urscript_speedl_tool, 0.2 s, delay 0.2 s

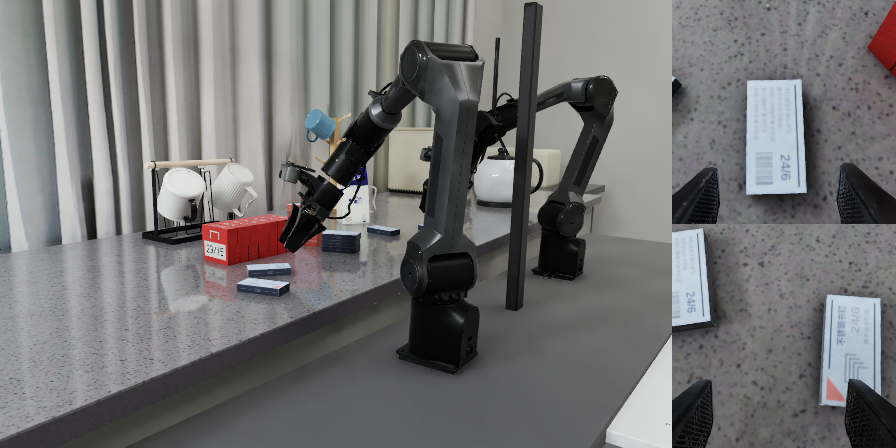R 234 186 1316, -39 80 46, 80 4 60, 59. L -81 201 973, -59 80 -14, -23 1 97, 59. Camera 261, 0 17 98, 100 -1 0

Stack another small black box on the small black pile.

speedl(in_tool([-0.001, 0.002, 0.000, 0.00, 0.00, 0.02]), a=5) # right
rq_move(102) # right
speedl(in_tool([0.000, 0.000, 0.000, 0.00, 0.00, 0.00]), a=5) # left
rq_move(103) # left
